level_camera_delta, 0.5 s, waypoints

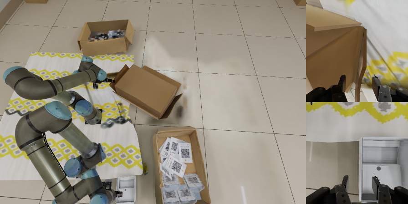R -252 1089 -136, 0 100 0, 100 0 7, 45. L -375 1084 727, 62 72 31, -78 50 38, 50. Camera 1218, 0 90 43, 100 0 0

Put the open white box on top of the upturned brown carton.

R500500500500500500499 L489378605500500501499
